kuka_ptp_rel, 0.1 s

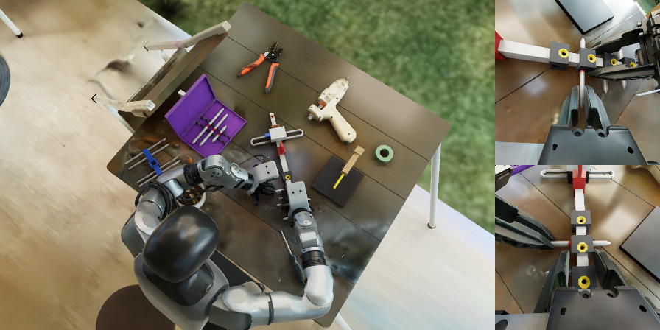R joints -73 -58 71 2 74 25 8, 346 -71 15, 47 54 -70, 75 -66 -2, 32. L joints -58 28 -29 4 -74 66 16, 323 -23 17, 37 -61 -70, -63 -72 29, 7. Camera 51 -151 1237, 23 19 -96, 61 -79 -1

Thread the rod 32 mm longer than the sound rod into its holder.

R: GRIP(31.9)
L: PTP_REL {A1 -0.70, A2 -0.49, A3 -0.31, A4 1.11, A5 0.44, A6 -0.27, A7 -0.43}
L: GRIP(0.0)
